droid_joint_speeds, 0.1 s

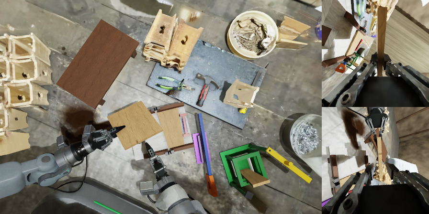R joints 38 54 -136 127 9 -21 42, 332 -31 322, 48 70 -53, 45 33 83, 36. L joints 78 -37 17 -104 -148 6 30, 353 86 270, 78 -61 -15, 42 34 84, 12. Camera 423 -39 1003, 8 4 -100, 41 -91 0

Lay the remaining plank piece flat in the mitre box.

[-0.01, -0.02, -0.02, -0.03, 0.00, 0.06, 0.00, 0.65, 0.00, 0.00, 0.00, 0.00, 0.00, 0.00, 0.00, 1.00]
